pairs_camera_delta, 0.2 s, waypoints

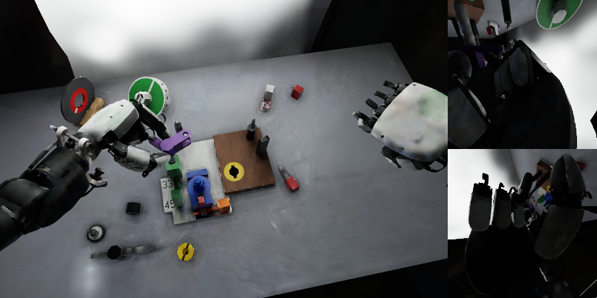R 271 -20 506, -31 35 89, 67 74 -6, 34, tips 43 103 69, 46 44 74, 27 74 4, 40 74 -9, 51 73 -27. L -110 -2 548, 98 9 15, 1 -90 43, 22, tips 36 -96 68, 35 -47 70, 12 -75 5, 24 -77 -10, 38 -77 -26. Camera 640, 0 -43 -90

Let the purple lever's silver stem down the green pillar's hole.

R: position x=+0 y=+0 z=+0 grip=+6 thumb thumb_x=+0 thumb_y=+0 thumb_z=+0 index index_x=+0 index_y=+1 index_z=+0 | L: position x=-3 y=-1 z=+5 rotation rx=-0.2 ry=-0.7 rz=-4.1 grip=-22 thumb thumb_x=+0 thumb_y=+0 thumb_z=+0 index index_x=+0 index_y=+0 index_z=+0
